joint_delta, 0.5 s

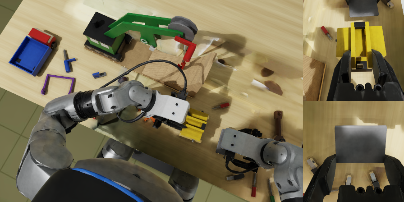R joints -24 -72 43 -6 8 7 61, 221 -206 52, 3 33 -94, 99 10 7, 68. L joints -29 34 -41 -25 -19 47 -41, 219 -50 92, 9 -82 -56, -100 -9 -3, 28. Camera 107 -5 712, 19 9 -98, 43 -90 0

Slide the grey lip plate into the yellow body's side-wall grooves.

R510511499477501555464489 L487465464513528480519489
